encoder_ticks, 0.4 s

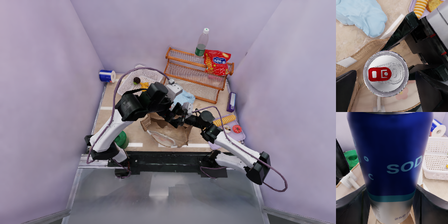R joints 46 61 45 19 -27 1, 206 15 309, 31 95 5, 95 -31 0, 51. L joints -57 91 129 -78 -3 -6, 204 20 393, 48 -59 -65, -75 -66 5, 80. Camera -108 49 967, 45 -4 -89, 0 -100 5
2569,2742,2555,2269,1742,2062,51,1401,3088,3516,1163,2013,1981,80

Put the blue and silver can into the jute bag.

2569,2742,2555,2269,1742,2062,46,1400,3083,3507,1188,2013,1980,80
